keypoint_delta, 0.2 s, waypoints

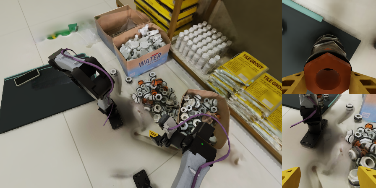R 74 559 136, -66 45 60, 67 1 74, 66. L -331 657 412, 11 99 11, 74 0 -68, 42. Camera 784, 1 89 47, 100 -1 0

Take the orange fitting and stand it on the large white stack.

R500500500497500497503500503 L500500500497501504504500497
